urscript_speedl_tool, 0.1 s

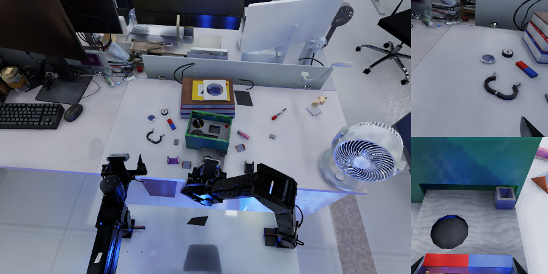R 45 891 390, 17 48 86, 98 0 -19, 64. L -286 814 395, -1 23 97, 100 -4 2, 88. Camera 932, 2 85 52, 100 -2 0

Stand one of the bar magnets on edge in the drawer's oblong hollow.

speedl(in_tool([-0.024, -0.010, 0.008, 0.04, 0.04, -0.07]), a=5) # right
rq_move(102) # right
speedl(in_tool([0.000, 0.000, 0.000, 0.00, 0.00, 0.00]), a=5) # left
rq_move(0) # left
